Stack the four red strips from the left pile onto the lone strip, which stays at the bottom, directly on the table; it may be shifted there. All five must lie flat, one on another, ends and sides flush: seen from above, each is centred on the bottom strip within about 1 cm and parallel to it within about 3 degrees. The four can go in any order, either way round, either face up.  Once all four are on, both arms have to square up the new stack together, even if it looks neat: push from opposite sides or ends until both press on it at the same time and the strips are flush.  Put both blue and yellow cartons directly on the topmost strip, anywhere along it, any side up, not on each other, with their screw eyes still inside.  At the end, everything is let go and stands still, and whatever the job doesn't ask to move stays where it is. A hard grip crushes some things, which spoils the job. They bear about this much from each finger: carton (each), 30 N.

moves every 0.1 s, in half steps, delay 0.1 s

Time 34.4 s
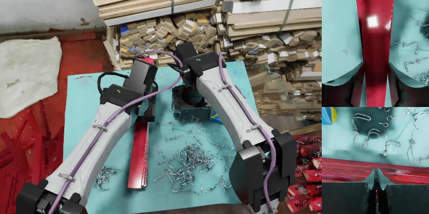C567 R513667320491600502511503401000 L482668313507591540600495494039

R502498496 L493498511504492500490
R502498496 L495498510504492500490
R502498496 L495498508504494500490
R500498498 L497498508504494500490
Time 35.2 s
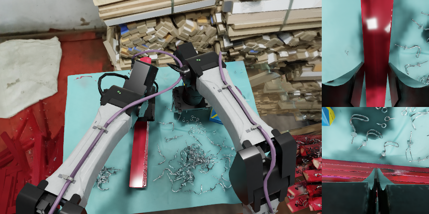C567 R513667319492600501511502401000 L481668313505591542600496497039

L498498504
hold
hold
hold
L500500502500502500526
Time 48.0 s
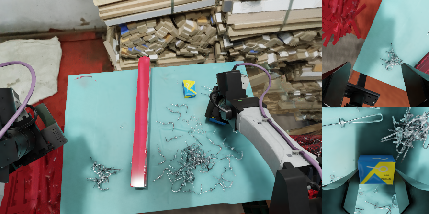C567 R550680320513589543595502468056 L425638280478589541585497552086

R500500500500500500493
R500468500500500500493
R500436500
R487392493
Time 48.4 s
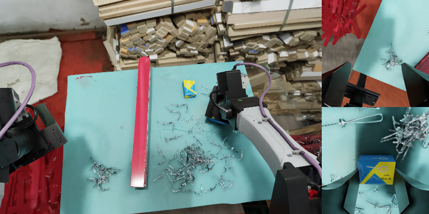C567 R549678321513590543595502468056 L425638280478589541585497552086

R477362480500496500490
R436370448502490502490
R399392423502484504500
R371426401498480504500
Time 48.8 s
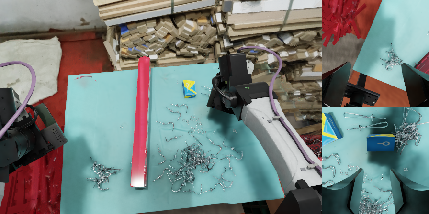C567 R544661322510588546596505471045 L425638280478589541585497552086

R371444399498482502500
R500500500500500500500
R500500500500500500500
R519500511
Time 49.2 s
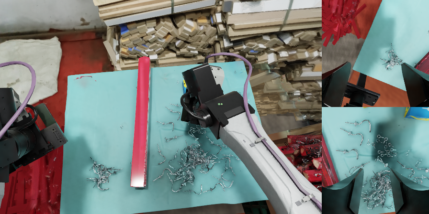C567 R528656312502589545598507481045 L425638280478589541585497552086

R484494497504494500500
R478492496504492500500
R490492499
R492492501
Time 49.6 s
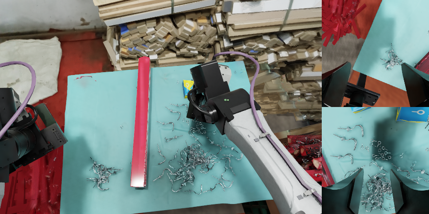C567 R530657313503590544598507479045 L425638280478589541585497552086

R492492499
R505492514508470495500
R520492529511446491500
R533492540513426487505
R543496543515416485505
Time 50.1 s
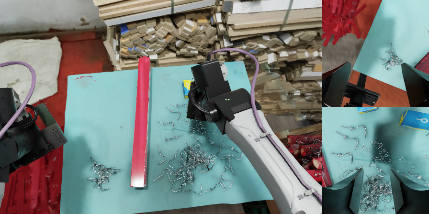C567 R530656315498589546600505494046 L425638280478589541585497552086

R543500543515410483506
R537502542515404483500
R533506542515402483500
R531508546513400485500
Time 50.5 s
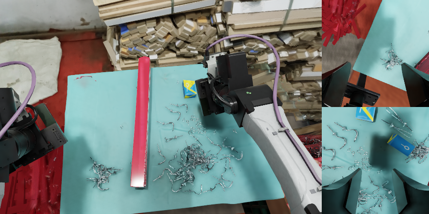C567 R538655320486586548595497532052 L425638280478589541585497552086

R530504552515400485505
R529500550515398487505
R531514536509398487506
R530532526503398488500
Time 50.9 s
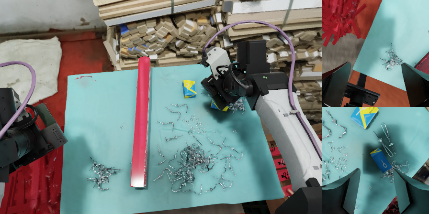C567 R545655331470584545566485573058 L425638280478589541585497552086

R521562511491416493500
R512584495482432495500
R501568482482454499500
R496540476486472503500
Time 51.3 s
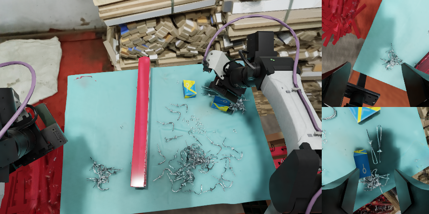C567 R549663336462587533539483590059 L425638280478589541585497552086

R496512476490484505500
R499502482494492506500
R499502484492496507500
R501504484492498507500
